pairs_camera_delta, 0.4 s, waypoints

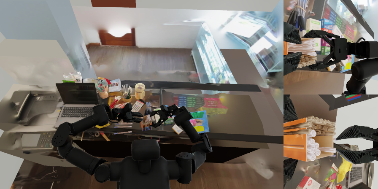R 55 230 1208, -84 46 30, -22 -79 57, 72. L 5 185 1141, 81 19 56, 20 79 -57, 19. Camera 1206, 2 -57 -82

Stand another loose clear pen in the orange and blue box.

R: position x=+0 y=+0 z=+0 grip=-8 | L: position x=-19 y=-11 z=-24 rotation rx=-3.6 ry=-18.8 rz=+16.5 grip=-1
